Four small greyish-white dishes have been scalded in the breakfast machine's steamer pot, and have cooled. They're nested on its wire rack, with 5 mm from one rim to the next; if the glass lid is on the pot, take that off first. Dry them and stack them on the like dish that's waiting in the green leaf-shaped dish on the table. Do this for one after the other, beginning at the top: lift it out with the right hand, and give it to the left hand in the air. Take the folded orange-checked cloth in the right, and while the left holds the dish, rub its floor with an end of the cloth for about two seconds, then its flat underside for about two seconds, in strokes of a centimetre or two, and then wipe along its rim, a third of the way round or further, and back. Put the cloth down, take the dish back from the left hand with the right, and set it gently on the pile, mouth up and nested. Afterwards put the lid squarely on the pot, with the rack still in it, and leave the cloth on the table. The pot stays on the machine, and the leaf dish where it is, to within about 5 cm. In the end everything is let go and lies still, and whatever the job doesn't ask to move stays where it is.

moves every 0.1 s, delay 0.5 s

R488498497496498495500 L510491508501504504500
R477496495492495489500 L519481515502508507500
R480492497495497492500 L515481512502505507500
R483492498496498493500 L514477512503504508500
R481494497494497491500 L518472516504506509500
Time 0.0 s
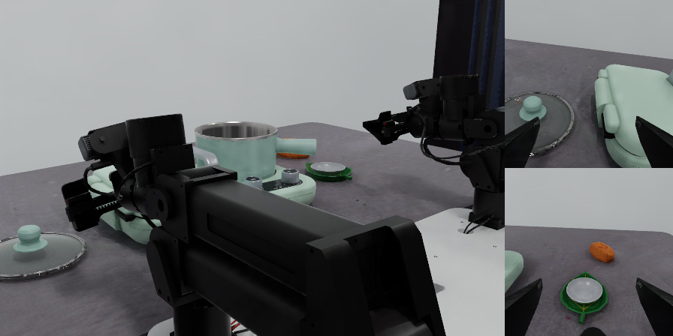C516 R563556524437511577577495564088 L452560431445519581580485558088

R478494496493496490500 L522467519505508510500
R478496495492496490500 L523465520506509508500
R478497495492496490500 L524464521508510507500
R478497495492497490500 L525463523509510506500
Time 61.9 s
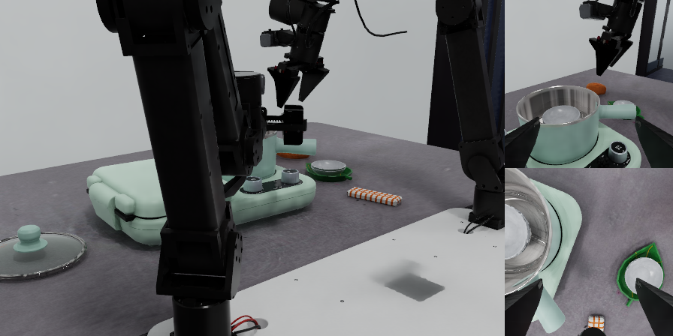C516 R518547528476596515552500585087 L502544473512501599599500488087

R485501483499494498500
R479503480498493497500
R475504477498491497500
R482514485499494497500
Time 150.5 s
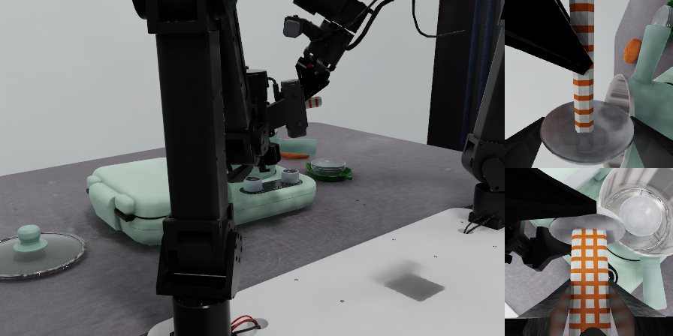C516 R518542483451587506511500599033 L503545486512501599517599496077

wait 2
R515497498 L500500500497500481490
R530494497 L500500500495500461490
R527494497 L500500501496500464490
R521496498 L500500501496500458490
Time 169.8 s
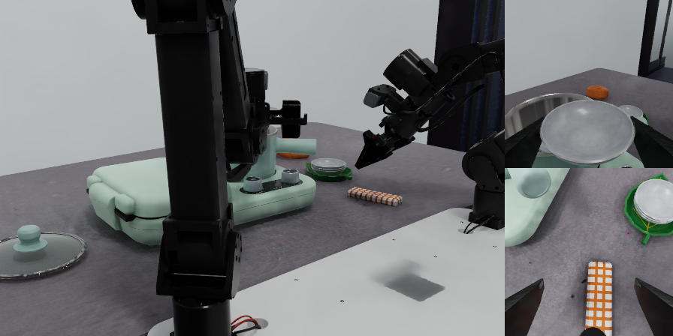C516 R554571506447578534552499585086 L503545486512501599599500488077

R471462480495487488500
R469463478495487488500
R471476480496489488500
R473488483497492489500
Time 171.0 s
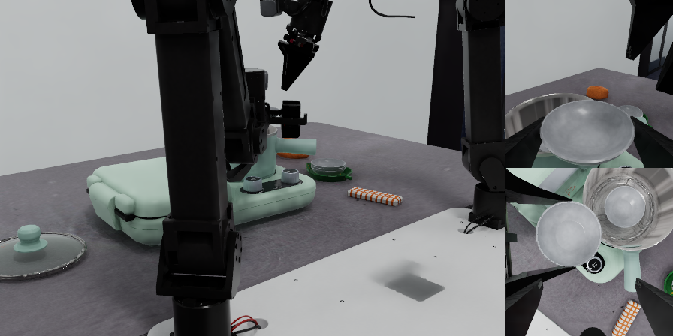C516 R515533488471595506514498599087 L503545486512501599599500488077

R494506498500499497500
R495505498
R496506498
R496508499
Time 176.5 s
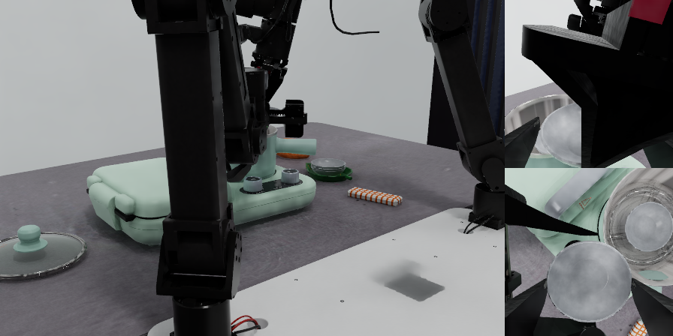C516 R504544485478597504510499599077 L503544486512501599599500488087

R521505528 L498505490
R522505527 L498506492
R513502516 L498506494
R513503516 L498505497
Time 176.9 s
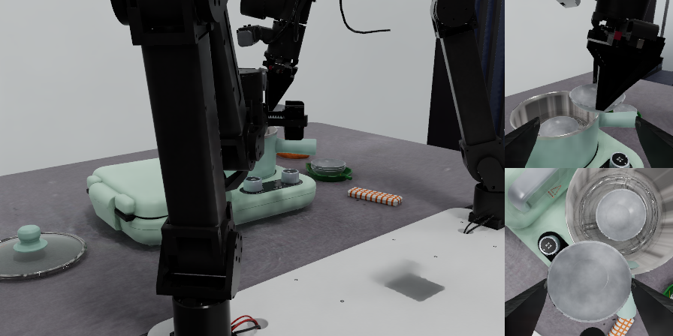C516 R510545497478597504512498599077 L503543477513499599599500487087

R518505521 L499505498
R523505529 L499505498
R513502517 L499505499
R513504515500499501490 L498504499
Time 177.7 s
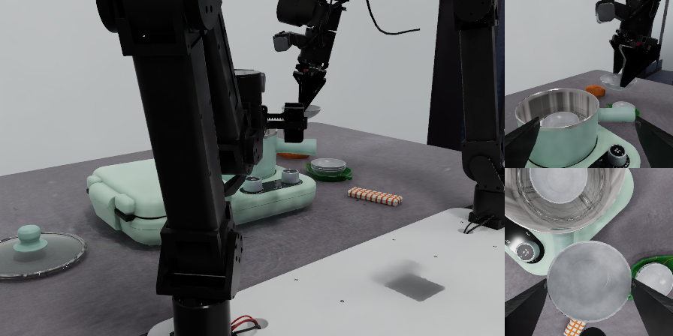C516 R525548517478598504512498599077 L502543473513500599599500487087

R515514518499511501490
R516513519499512501490
R512513517500515501490
R511515516500518501490
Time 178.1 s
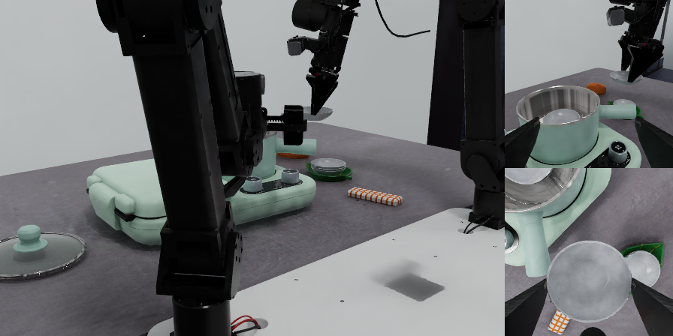C516 R533551525478597505515499599077 L502544472512500599599500488087

R512518516500521500490
R512518516500522501490
R510517515501521501490
R508515514501519501490
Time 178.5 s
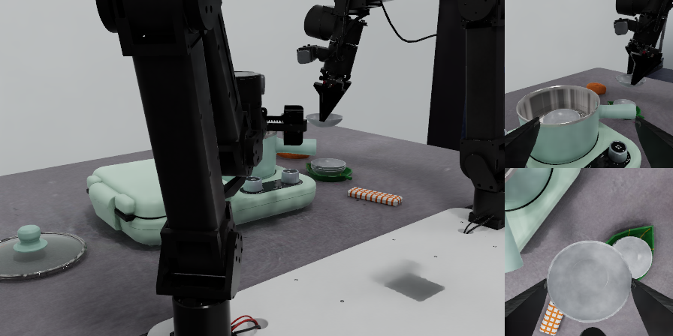C516 R538556531479597506527500596077 L502544472512501599599500488087

R505510511501515501490
R505508509500513500490
R505508508500511500490
R505509507500509500490
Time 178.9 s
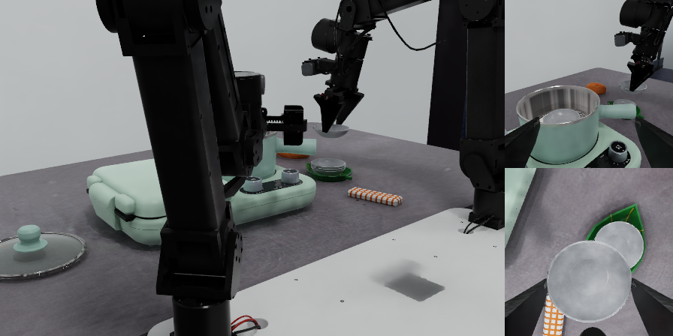C516 R543563536481598511550500587077 L502544472512501599599500488087

R504507506500508500490
R503506505500507500490
R504506505500507500490
R504506505500507500490
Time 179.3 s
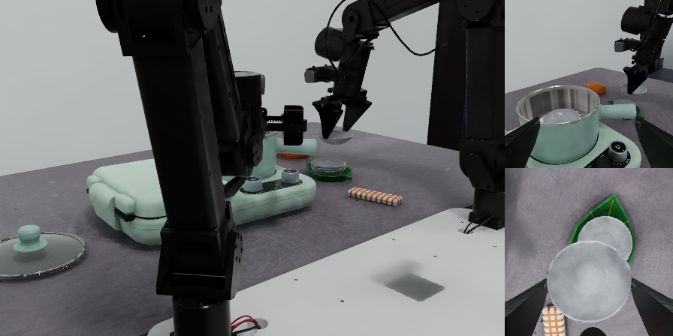C516 R545567540482597514565500576077 L502544472512501599599500488087

R504505505500506499490
R502503504501504499490
R501502502
hold
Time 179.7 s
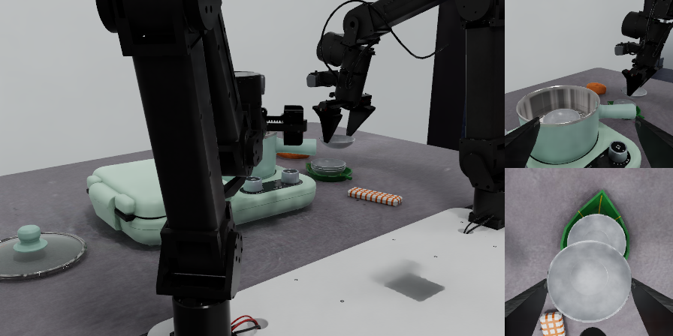C516 R546569541484597516572501570077 L502544472512501599599500488087

hold
hold
hold
R496507507
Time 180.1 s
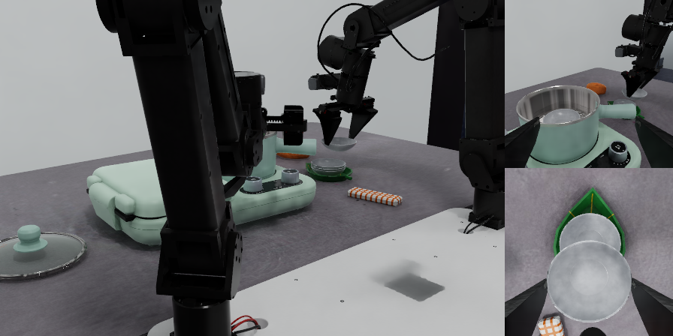C516 R547571543485597517575500566077 L502544472512501599599500488087

R490513512
R492510510
R493509509
R493510508502499500490
R494509507
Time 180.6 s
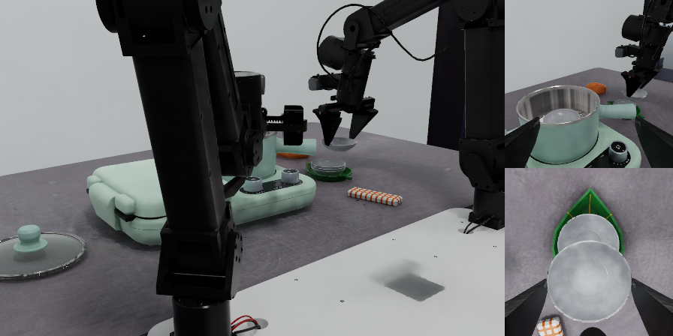C516 R547572543485597517576500565077 L502544472512501599599500488087

R496509505
R497510503
R498510502
R498506501
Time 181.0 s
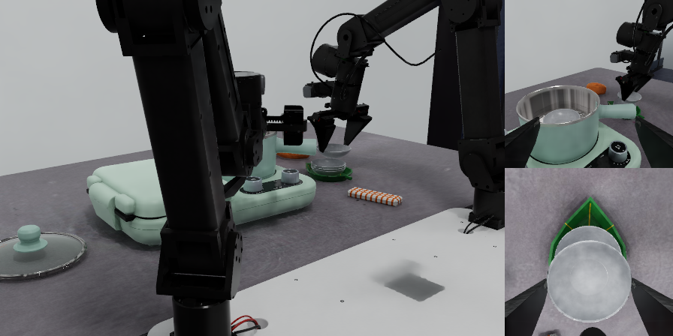C516 R545576546486597517576500565077 L502544472512501599599500488087

R498506501
R499507501
R500508500
R500507500
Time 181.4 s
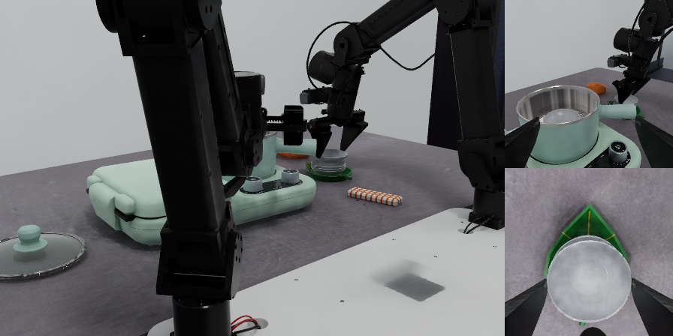C516 R544580548486597518576499565077 L502544472512501599599500488087

R500506500
R499504500
R500502500
hold
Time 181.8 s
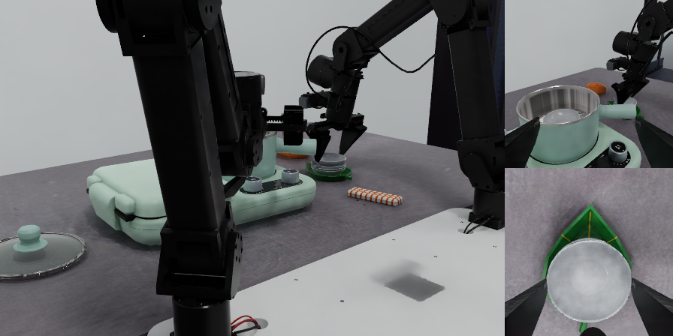C516 R543582548486597518576499565077 L502544472512501599599500488087

hold
R500501500500500500514
R500501500500500500511
R500501500500500500508
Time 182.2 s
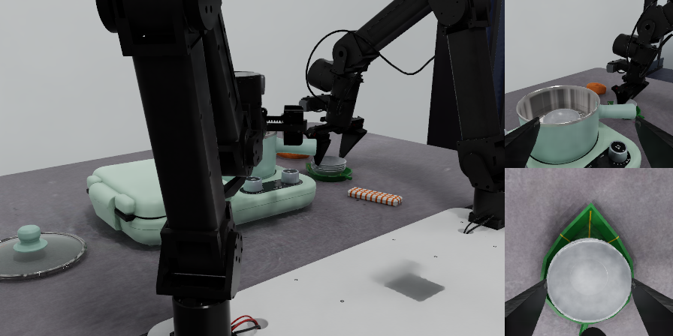C516 R543584548486597518576499565077 L502544472512501599599500488087

hold
hold
hold
R499482501501500501500
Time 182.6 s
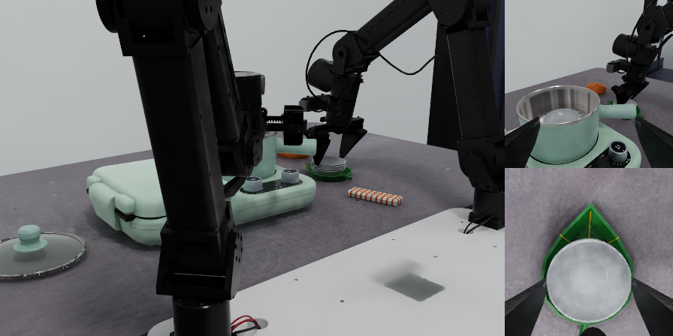C516 R543584549486597519576499565083 L502544472512501599599500488087

R499463501502500502500
R498446502503500504500
R499441501503500504500
R493444491502497502500
R486447484501495502500
R480466476499492500500
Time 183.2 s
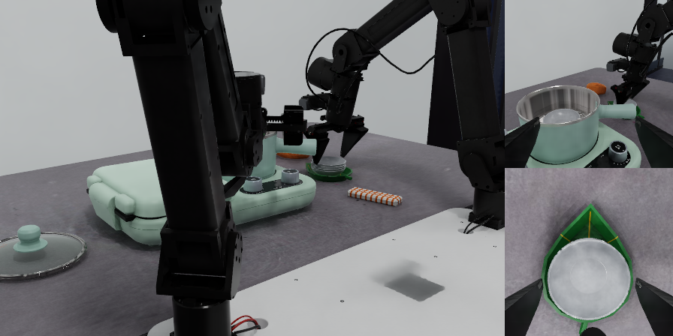C516 R543580549485597519576499565087 L502544472512501599599500488087

R477482472498491499500
R476491471497490498500
R484494482498494498500
R485495483499494498500
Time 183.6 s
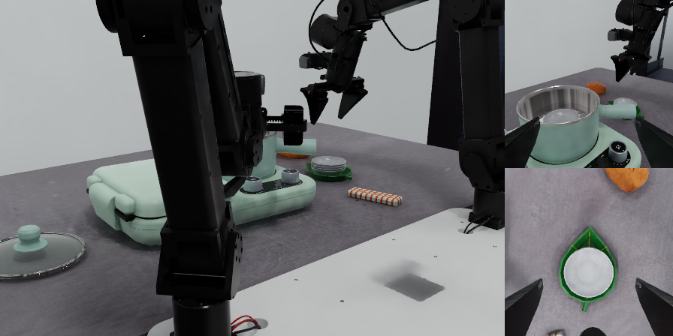C516 R540558549480595524575499567087 L502544472512501599599500488087

R480494478499493498500
R473493472498490498500
R483496481498494499500
R485496482498494498500
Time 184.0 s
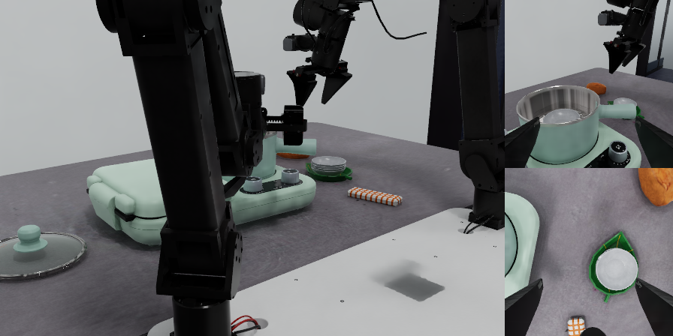C516 R531551540477595520565499576087 L502544472512501599599500488087

R480494479498493498500
R474494472498490498500
R484496480499494498500
R484496481499494498500
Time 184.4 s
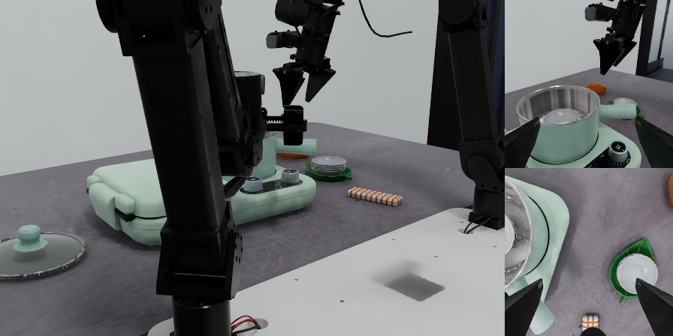C516 R522549531477596517556499583087 L502544472512501599599500488087

R480494479499492498500
R475495473498490498500
R484497481498493498500
R484504483498494497500
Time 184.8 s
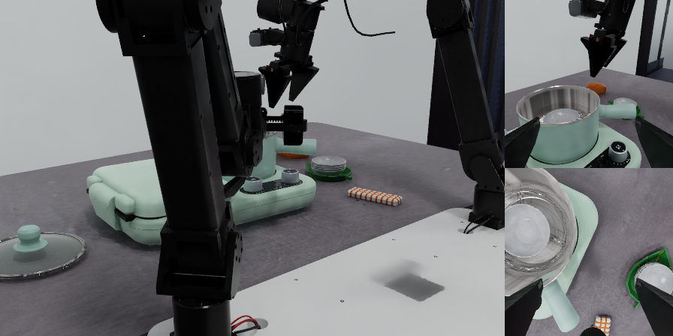C516 R514547523478597513547499588087 L502544472512501599599500488087

R479510482498493497500
R478512480498492498500
R485518488499495498500
R491520497
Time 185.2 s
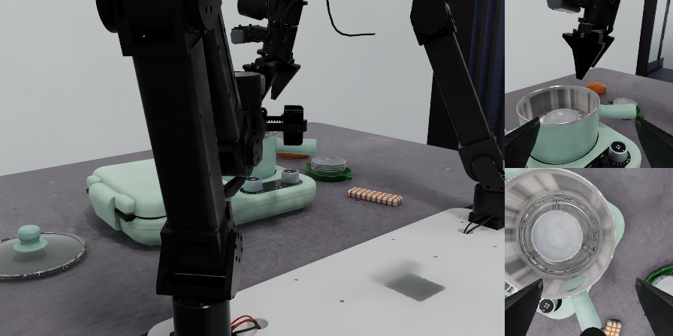C516 R506545516478597510538499592087 L502544472512501599599500488087

R492522501
R493515501
R494511502499500500500
R495511502
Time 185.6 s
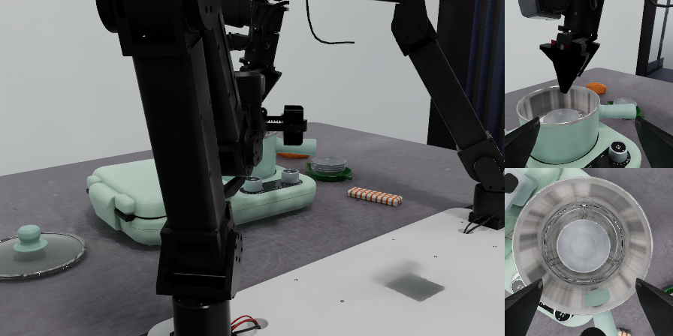C516 R498549509480598507530500595087 L502544472512501599599500488087

R496512501
R497509501
R497508501
R498505500
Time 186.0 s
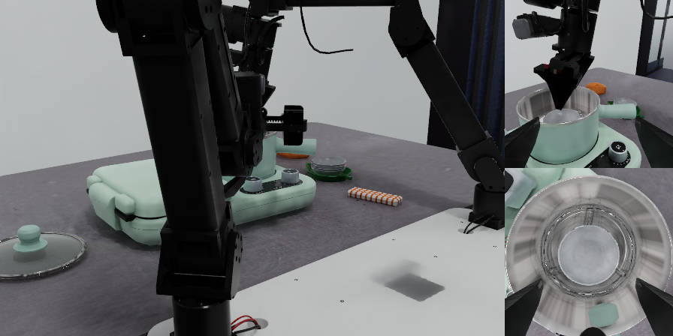C516 R496556509481598506529500596087 L502544472512501599599500488087

R498506500
R498507500
R498508500
R499505500
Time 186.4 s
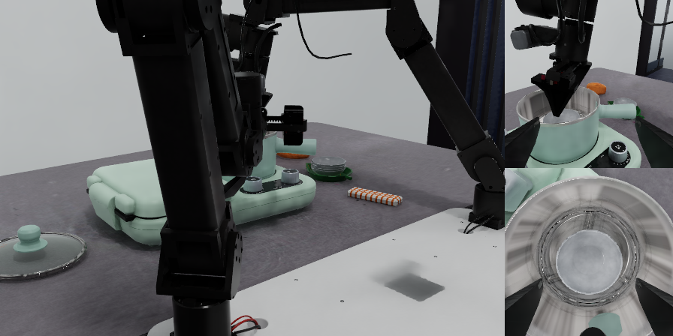C516 R495559510482598506529500596087 L502544472512501599599500488087

R499503500
hold
hold
hold
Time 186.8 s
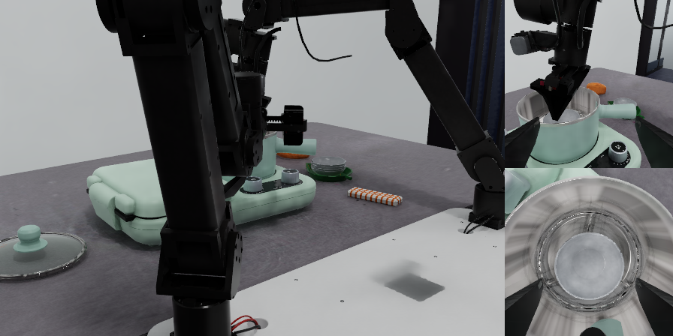C516 R494561510482598506529500596087 L502544472512501599599500488087

R499506500
R498509501
R498510501
R499506501
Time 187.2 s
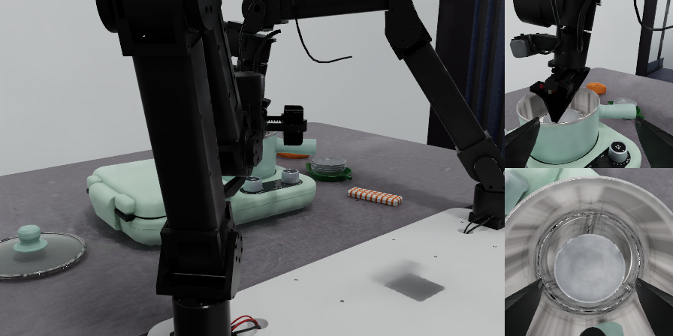C516 R494562510481598506529500596087 L502544472512501599599500488087

R498505500
R498506501
R498507501
R499506500
R499505500
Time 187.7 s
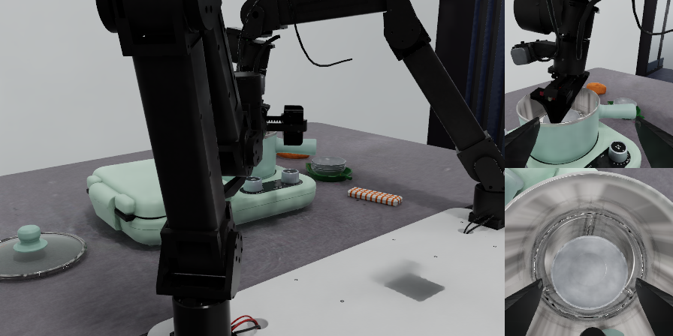C516 R493565510482598506529500596087 L502544472512501599599500488087

R499503500
hold
hold
hold
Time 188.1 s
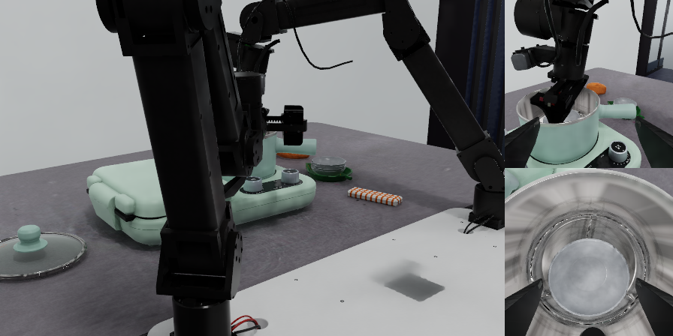C516 R493567510482598506529500596087 L502544472512501599599500488087

hold
hold
hold
hold
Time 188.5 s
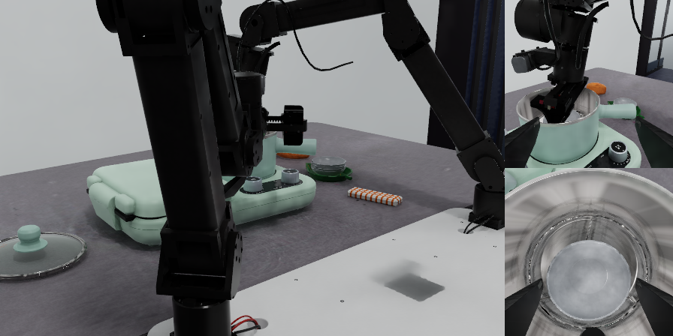C516 R493568510482598506529500596087 L502544472512501599599500488087

hold
R500500500500500500478
R500500500500500500478
R500500500500500500488
R500500500500500500488
R500500500500500500488
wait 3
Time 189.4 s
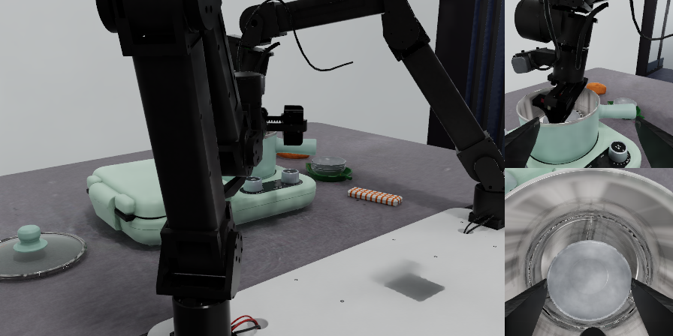C516 R493568510482598506529500596078 L502544472512501599599500488087

hold
R501487500
R503474499
R507457498
R511448496500499499490
R522453489500496498490
R533463483499494497490
R526477473499492498490
R514488464500492500490
R505497468500494500490
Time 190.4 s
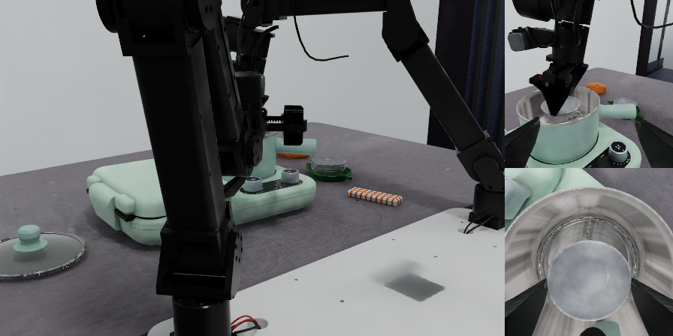C516 R493557510480598506529500596078 L502544472512501599599500488087

R501498474500496501490
R501497479500497501490
R501496480500497501490
R501497486
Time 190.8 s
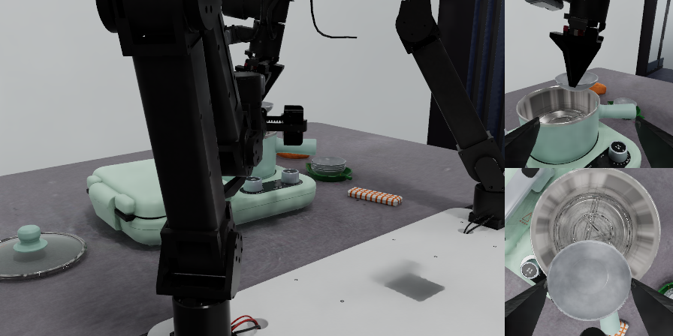C516 R502544504482598504522500598078 L502544472512501599599500488087

R501497490501499501490
R501497490
R501496490501499501490
R501496492
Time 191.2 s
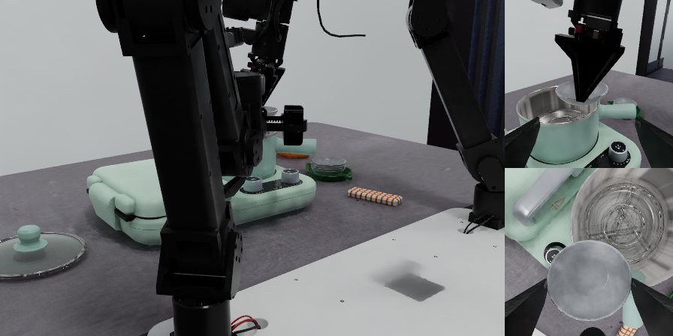C516 R503545493482598502514501599078 L502544472512501599599500488087

R501497494
R501497493501500501490
R501497493
R501496494501499502490
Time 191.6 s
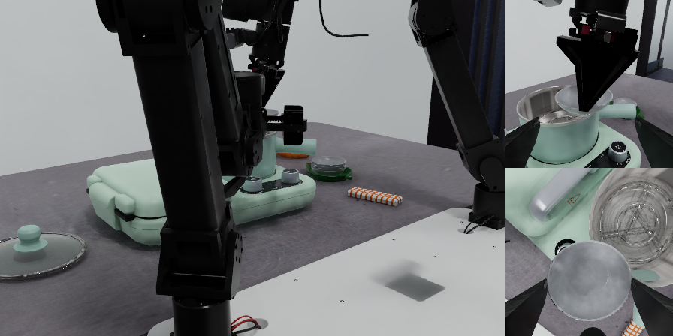C516 R503545489482598501512501599078 L502544472512501599599500488087

R500496497
R500496500
R500497501
R500496501
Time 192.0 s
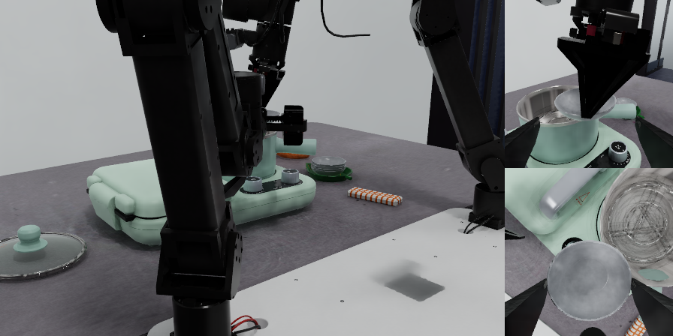C516 R503545486482598501510501599078 L502544472512501599599500488087

R500496501
R501496500
R501497500
R500498500
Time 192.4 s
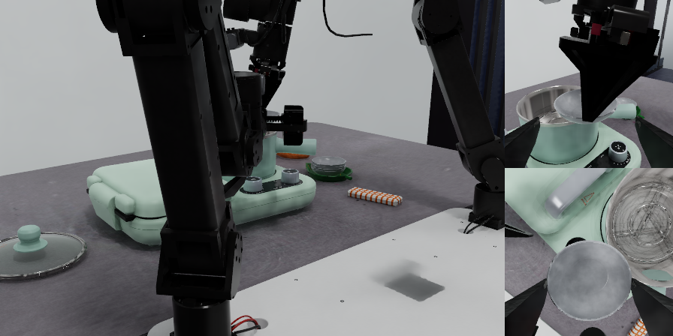C516 R503545484481598501509501600078 L502544472512501599599500488087

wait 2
L501500512
L502499521
L503495523500500499500
L502493514
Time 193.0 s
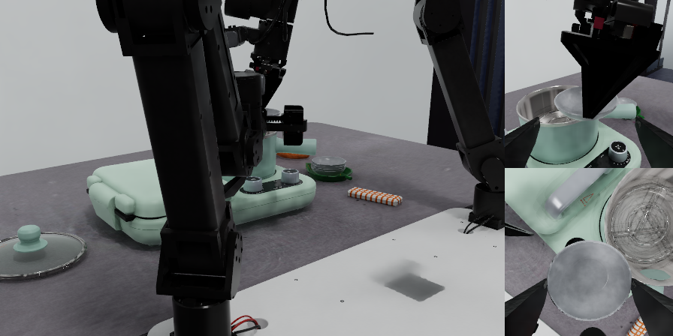C516 R504544485481598502509500600078 L502544472512501599599500488087

L502496512
L502497512
L503496512
L502495511
L502496510
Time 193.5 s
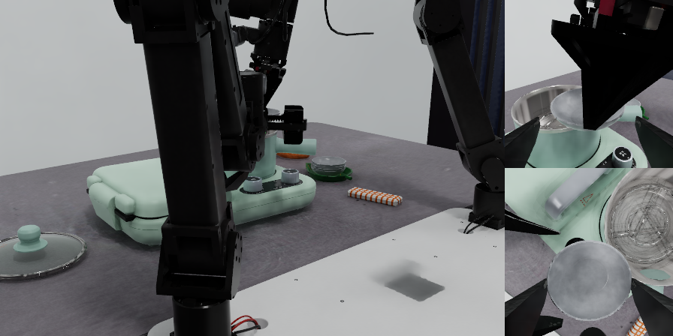C516 R503544485481598502509500600078 L502545479511503599599500489087

L502496506
L502496506
L502495508
L502495509
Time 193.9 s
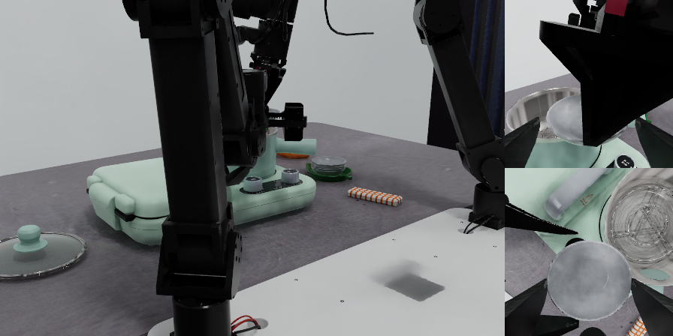C516 R503544485480598502509500600078 L503545483511503599599500489087

L502495506
L501496503
L501496502501501500478
L501496502501501500478
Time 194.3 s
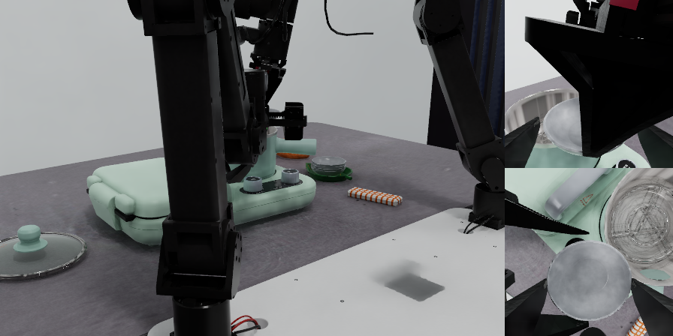C516 R503544485481598502509500600078 L503545485511503599599500489087

L501496502501501500488
L501496502501501499489
L501497501500500499489
L501497501
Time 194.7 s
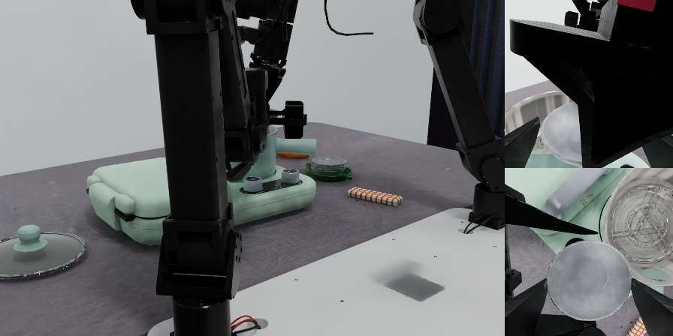C516 R503544485480598502510500600078 L503545486511503599599500489083

L501497501
L501497500
L500497500
L500497500
